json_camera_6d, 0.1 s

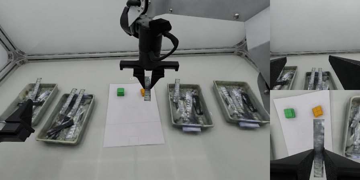R 42 -13 435, 2 71 70, 100 3 -6, 19. L -304 33 324, 3 -73 68, 100 0 -4, 88. Camera 456, -3 -68 -73
{"right": {"position": [0.042, -0.013, 0.435], "rotation": [0.066, -0.699, 0.712, 0.998, 0.030, -0.063], "gripper": 0.019}, "left": {"position": [-0.304, 0.033, 0.324], "rotation": [-0.033, -0.682, -0.730, 0.999, -0.002, -0.044], "gripper": 0.088}}

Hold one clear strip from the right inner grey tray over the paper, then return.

{"right": {"position": [0.033, -0.019, 0.432], "rotation": [0.065, -0.710, 0.701, 0.998, 0.029, -0.063], "gripper": 0.007}, "left": {"position": [-0.304, 0.033, 0.323], "rotation": [-0.034, -0.680, -0.732, 0.999, -0.002, -0.044], "gripper": 0.088}}
